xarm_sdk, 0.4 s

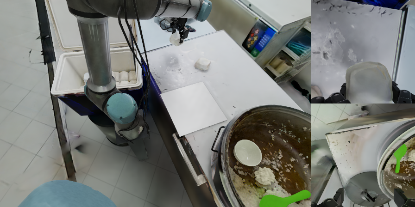R 378 -370 684, 48 -2 -88, 1 100 -2, 88. L 382 734 395, 0 0 -100, -33 95 0, 70. Camera 62 2 1009, 12 47 -88, 97 -24 0
right.set_servo_cartesian([377.5, -369.6, 683.8, -178.8, 28.6, -179.7])
right.set_gripper_position(850)
left.set_servo_cartesian([381.6, 734.0, 394.5, 180.0, 0.3, -161.0])
left.set_gripper_position(683)

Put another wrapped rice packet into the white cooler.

left.set_servo_cartesian([205.1, 733.7, 417.6, 180.0, 0.0, -169.4])
left.set_gripper_position(293)
